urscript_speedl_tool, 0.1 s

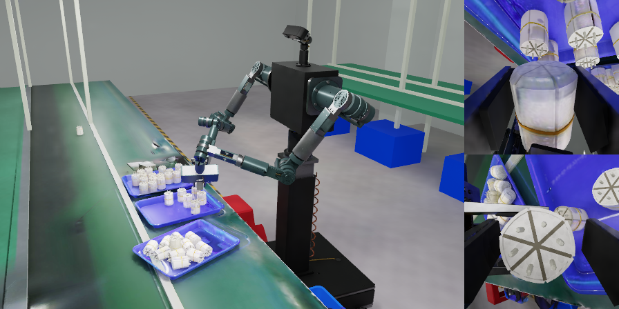R -146 730 1711, -26 67 -70, -8 70 71, 57. L -142 748 1684, -8 70 71, -99 0 -11, 38. Camera 884, 0 34 94, 100 0 0

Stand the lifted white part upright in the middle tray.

speedl(in_tool([0.000, -0.006, -0.002, 0.04, -0.01, 0.03]), a=5) # right
rq_move(166) # right
speedl(in_tool([0.000, 0.000, 0.000, 0.00, 0.00, 0.00]), a=5) # left
rq_move(170) # left
